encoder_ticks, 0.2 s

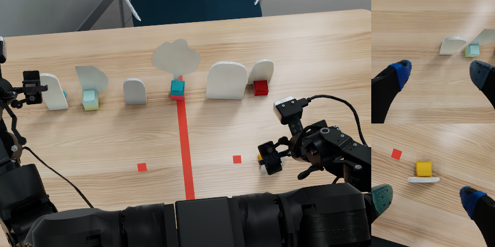R joints 17 65 -54 103 64 -17 -36, 261 -214 116, 41 13 -90, 29 -96 0, 76. L joints -28 -28 -14 74 -24 -22 66, 415 318 221, 67 -2 -74, -3 -100 0, 71. Camera -154 39 1120, 44 -5 -90, -11 -99 0
2244,2785,1429,3216,2775,1855,1642,76,1730,1734,1889,2893,1779,1802,2802,71

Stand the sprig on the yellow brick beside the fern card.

2241,2772,1420,3221,2767,1839,1635,77,1730,1734,1889,2893,1778,1802,2802,71
